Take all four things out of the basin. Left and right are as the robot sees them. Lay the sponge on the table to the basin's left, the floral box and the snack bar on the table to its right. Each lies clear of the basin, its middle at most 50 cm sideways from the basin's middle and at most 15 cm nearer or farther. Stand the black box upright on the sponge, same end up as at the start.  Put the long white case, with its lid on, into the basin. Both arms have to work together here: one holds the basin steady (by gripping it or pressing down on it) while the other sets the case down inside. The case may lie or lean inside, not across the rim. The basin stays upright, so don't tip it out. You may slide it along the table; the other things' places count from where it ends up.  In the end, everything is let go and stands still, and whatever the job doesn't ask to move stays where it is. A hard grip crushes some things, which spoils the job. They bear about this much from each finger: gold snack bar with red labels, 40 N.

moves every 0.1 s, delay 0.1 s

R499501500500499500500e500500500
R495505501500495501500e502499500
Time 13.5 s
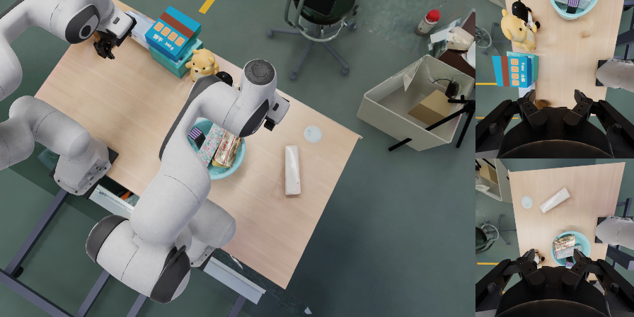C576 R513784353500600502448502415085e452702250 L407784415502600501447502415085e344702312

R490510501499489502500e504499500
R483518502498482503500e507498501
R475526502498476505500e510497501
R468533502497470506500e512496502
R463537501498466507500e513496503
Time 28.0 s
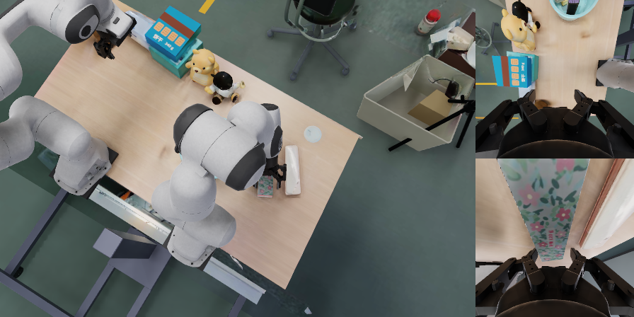C576 R528855313504578438599490494072e492701308 L407784415502600501447502415085e344702312

hold
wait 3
R500494502
R500488503
R497470508501500499500
R494455512502500499500
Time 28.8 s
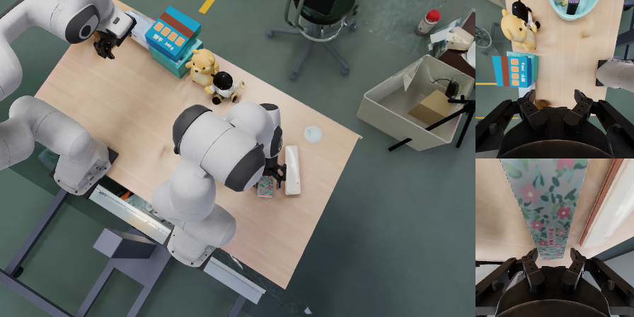C576 R529854313505578438599489494072e490700305 L407784415502600501447502415085e344702312

R482441518507499497500
R471433523513498495500
R461443523515498494500
R455455522516497494500
R453467520515498495500
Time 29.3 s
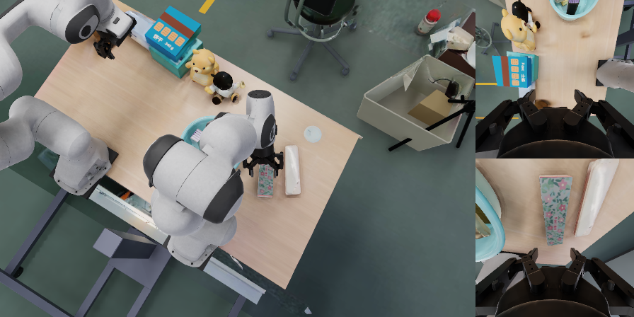C576 R523836321510584446599485495072e478694287 L407784415502600501447502415085e344702312

R465480511511499496500
R465490512510500495500
R464496515510501495500
R458500522511501495500
R466502519509501496500
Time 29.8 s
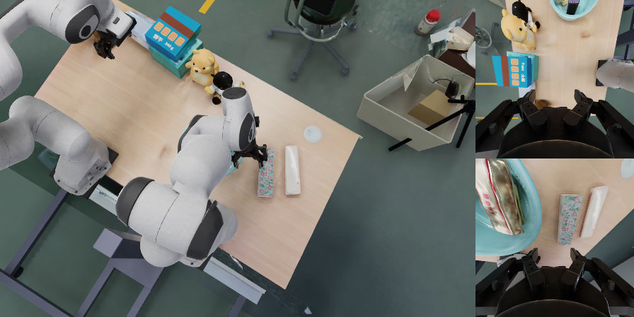C576 R510829327515590459598482497072e468694269 L407784415502600501447502415085e344702312

R465503520510501495500
R464504522511501495500
R460505524512501495500
R467504519509501496500
R470504517509501497500
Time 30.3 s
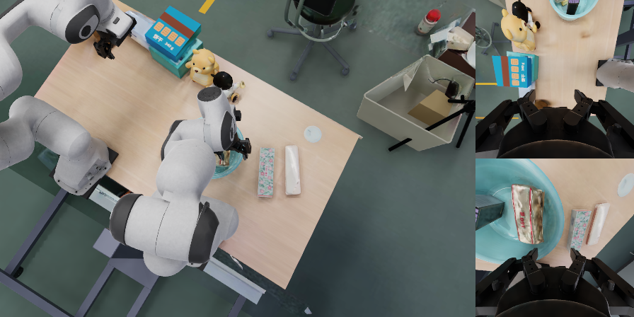C576 R498830335521593470597477496072e466695264 L407784415502600501447502415085e344702312

R474503516508502497500
R475503515508502497500
R477503514507502497500
R479503512506502498500
R482503510505502499500
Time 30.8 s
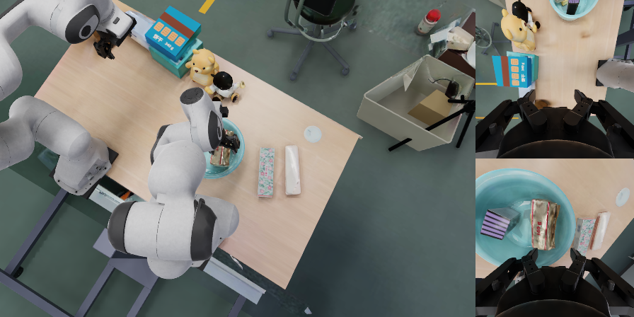C576 R489831340524594478596474496072e465695263 L407784415502600501447502415085e344702312

R487502507504502499500
R488502506503502499500
R487503506503502499500e505499503
R486503507504502499500e505499503
R486503508504502499500
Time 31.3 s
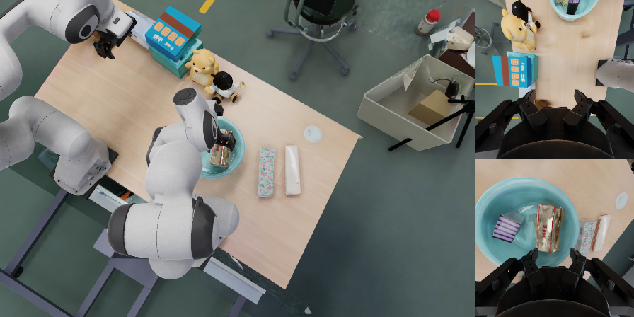C576 R486831342526595481596473495072e465695263 L407784415502600501447502415085e344702312

R489503507503502499500
R493503505502502500500
R496503504
R496503503
R497503503
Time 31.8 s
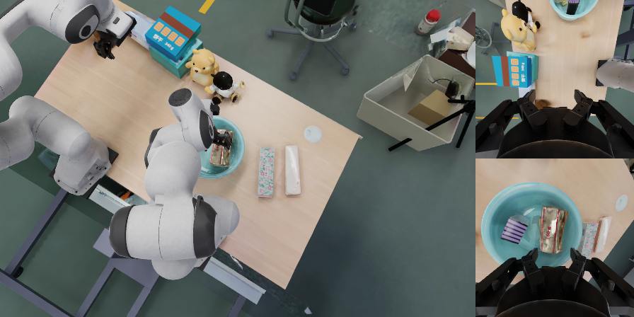C576 R484831343526595483596473495072e466695263 L407784415502600501447502415085e344702312

R497503503
R497503503
R497503502
R498503501
R499502500
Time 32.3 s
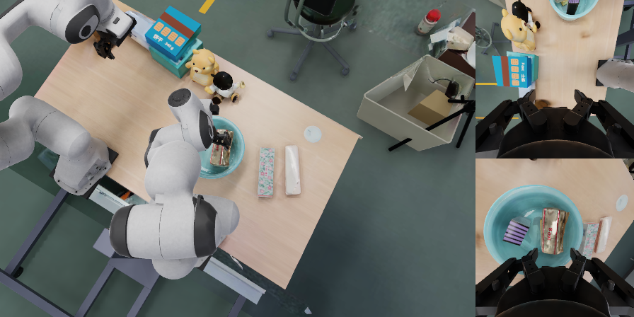C576 R483832344526595484596473493072e466695263 L407784415502600501447502415085e344702312

hold
hold
R501499502
R501499502
R501499502
R501499501
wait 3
R503506500499498500507
R505512501498496500507
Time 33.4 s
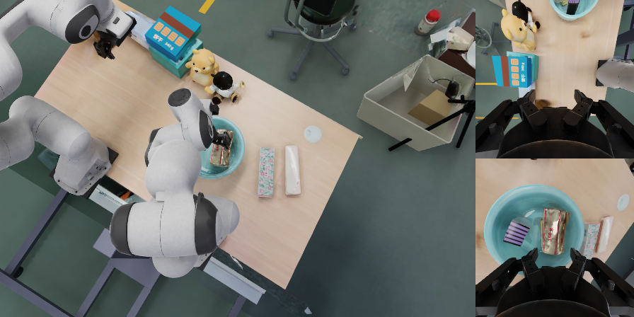C576 R483832344526595484596473493073e467695265 L407784415502600501447502415085e344702312

R508526501496494501500
R512538500495492502500
R511538499494493502500
R509539496495496502500
R506537497496498502500
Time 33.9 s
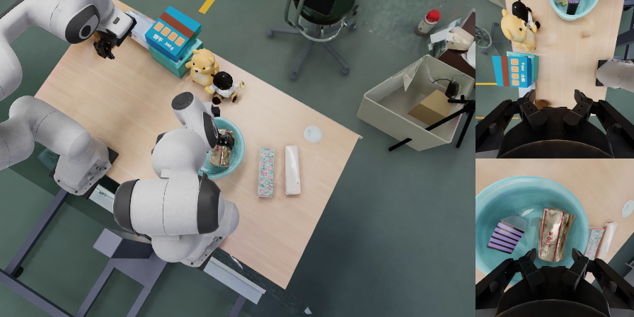C576 R486841344527595483596473501079e468694276 L407784415502600501447502415085e344702312

R504529498
R503522498
R501513500499501500468
R501506501500501500468
R501502502501501500472
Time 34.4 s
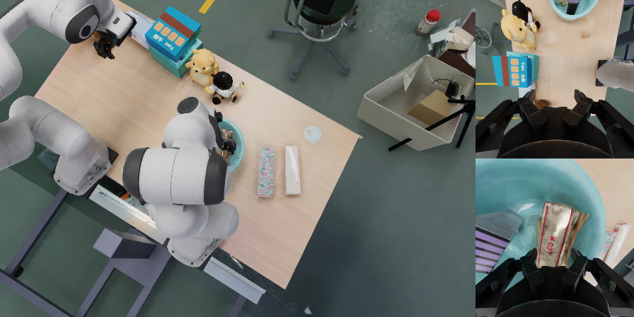C576 R487850342526594480597474504071e471694290 L407784415502600501447502415085e344702312

R501500502501500500481
R501500501501500500490
hold
hold
hold
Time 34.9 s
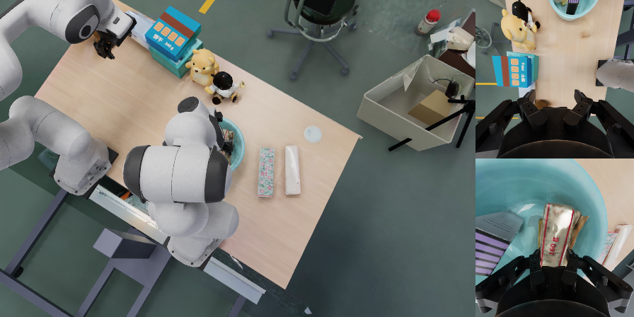C576 R487850343526595481597474504050e471694291 L407784415502600501447502415085e344702312

hold
hold
hold
hold
hold
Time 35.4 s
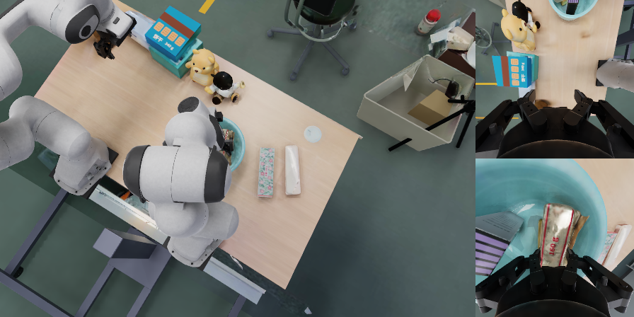C576 R487850343526595481597474503050e471694291 L407784415502600501447502415085e344702312

R499497498
R499493496
R498487495
R498481493499500500500
R498466494
R499453495
R499445497
R499441498502498500500
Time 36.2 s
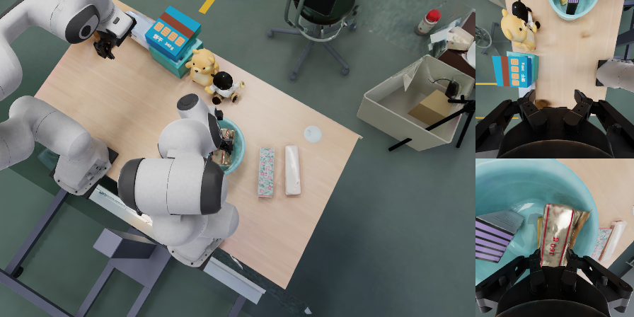C576 R487844342526594479596473502049e469694283 L407784415502600501447502415085e344702312

R498451498502498501500
R497461496501498502500
R495475494500498503500
R494486493499498504500
R494493493499498504500
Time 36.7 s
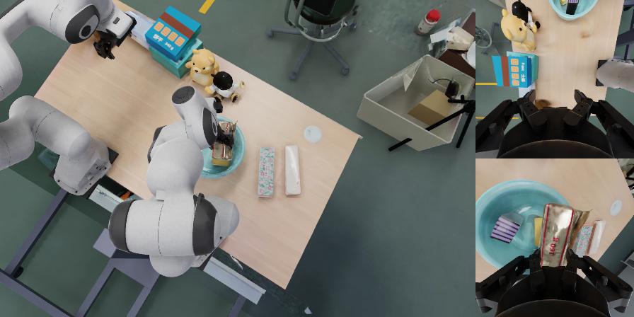C576 R488830344529594482596471501049e466695264 L407784415502600501447502415085e344702312

R493496492498498504500
R493496492498499504500
R493496493498499504500
R495495495499499503500
R497496497
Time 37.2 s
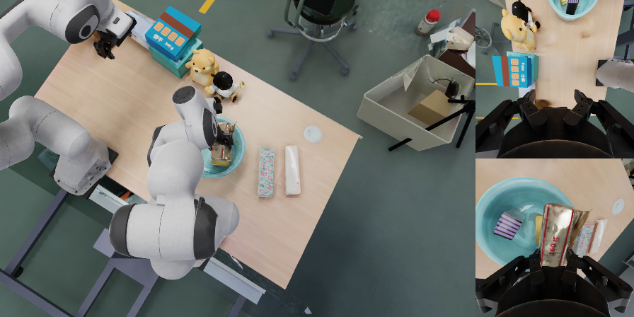C576 R487830343527594481596473502049e466696262 L407784415502600501447502415085e344702312

R498497498
hold
hold
hold
hold
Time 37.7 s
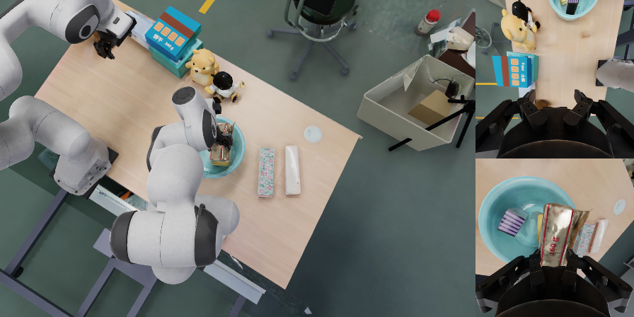C576 R486828342526595481597474503049e467696259 L407784415502600501447502415085e344702312

hold
R506498499
R512496497
R525490494
R537485491500501501500
R541483490
R546485488
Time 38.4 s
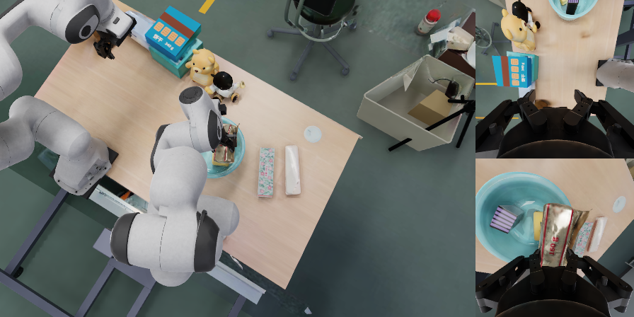C576 R491827340523595480597476502049e467697257 L407784415502600501447502415085e344702312

R548488487501500499500
R551490485501501499500
R540494488
R541496487
R544497488501500498500
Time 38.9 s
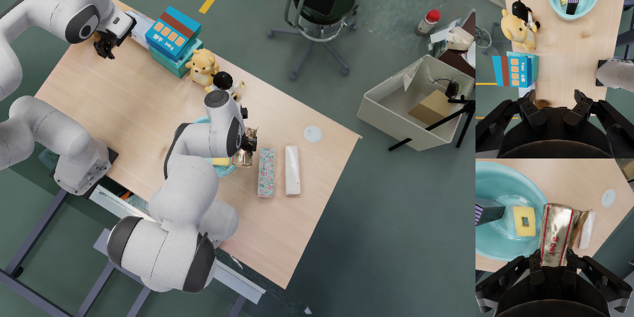C576 R506823336521596480598479500049e464699252 L407784415502600501447502415085e344702312

R550498487
R541499491e502498505
R543499492502500499500e505496509
R545499493
R552499492501501499500
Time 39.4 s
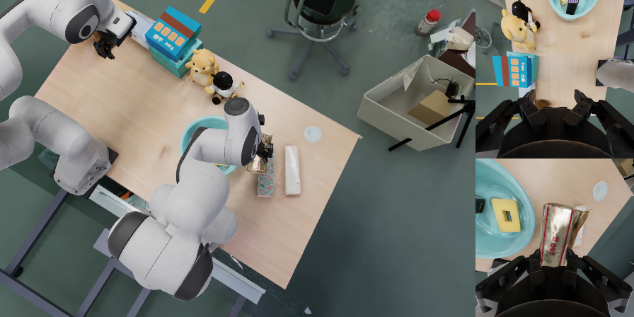C576 R519823330520596481598479499049e464699251 L407784415502600501447502415085e344702312

R545500494
R547503493
R550505492499500499500
R555507490
R547507492
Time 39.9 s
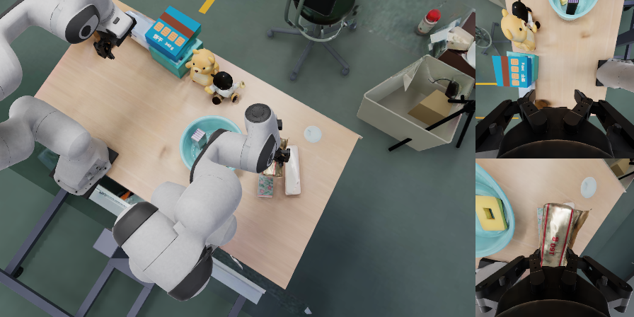C576 R532822327519597483598481497049e465698254 L407784415502600501447502415085e344702312

R548511491498501499500
R549514491
R554518489499501499500
R546516491
R547520489
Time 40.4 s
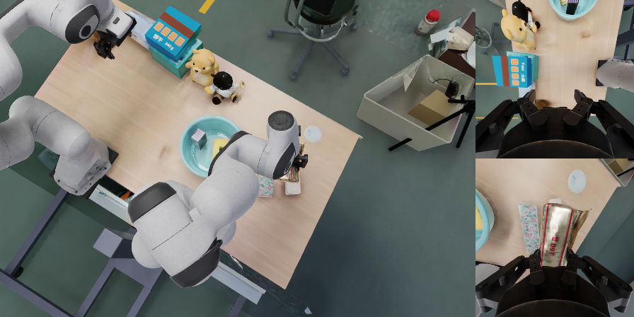C576 R546825323516597484598482495049e471695262 L407784415502600501447502415085e344702312

R548524490497500499500
R551528489
R544524490
R544528490497500499500
R544532491498500500500
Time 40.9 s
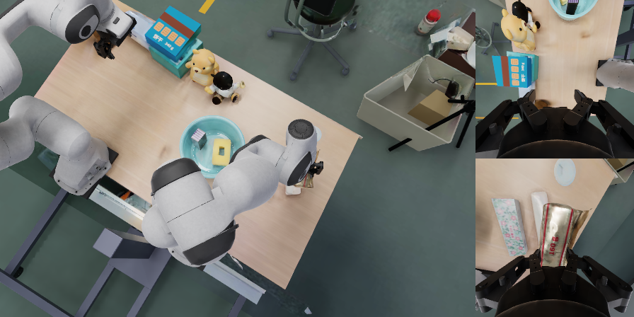C576 R558831319516597483598483494049e480694274 L407784415502600501447502415085e344702312

R546536490
R539531491
R535536492497500499500
R530539495
R527540496
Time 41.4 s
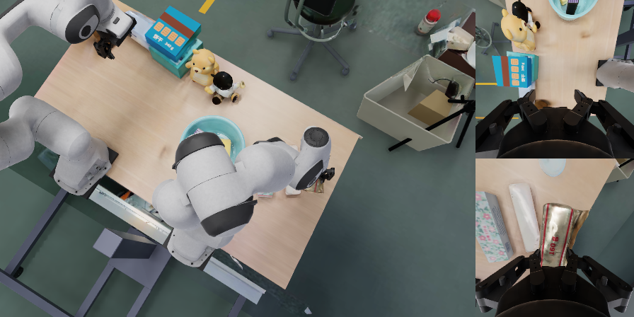C576 R568840317514598484598484493049e490696288 L407784415502600501447502415085e344702312

R525538496498500499500
R520530497
R516527499
R513524501
R511523501
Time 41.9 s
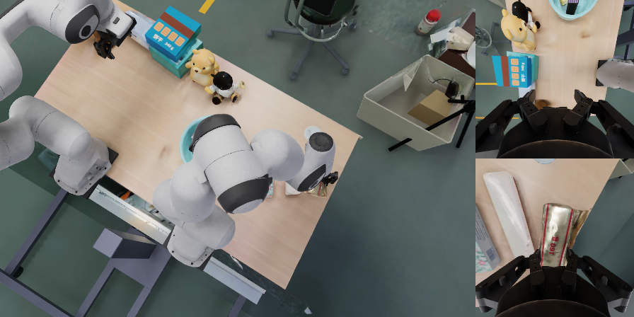C576 R573849315514597482598484492049e498700299 L407784415502600501447502415085e344702312

R510522501
R509521501
R509519501
R508518501
R507518500
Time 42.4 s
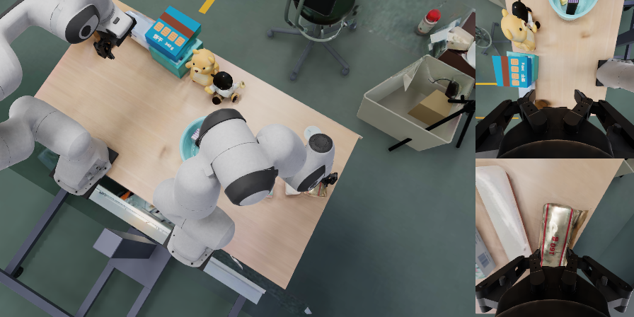C576 R574853316514597482598484492049e501702303 L407784415502600501447502415085e344702312

R507517500
R506514500500499500526
R507512501500499500526
R507510501500499499524e509508512
R507510501500499499515
